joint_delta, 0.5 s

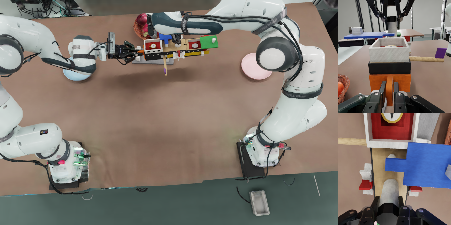R joints 21 32 36 -76 -33 86 -34, 490 -113 297, 6 -37 -93, 100 7 4, 31. L joints 8 27 -34 -124 -97 126 155, 491 95 203, 3 -97 -22, -100 -2 -6, 13. Camera -203 -15 1121, 34 -2 -94, -8 -100 -1

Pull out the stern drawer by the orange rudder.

R481485508476512525498469 L507480492492507511484487
